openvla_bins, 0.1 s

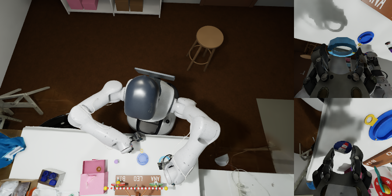R -142 364 1233, 1 32 95, 50 82 -29, 55. L 123 442 1128, -10 11 99, -93 33 -13, 86. Camera 1340, 0 -32 -95

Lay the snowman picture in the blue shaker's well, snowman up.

129 129 128 128 127 125 30 129 132 126 128 128 128 99
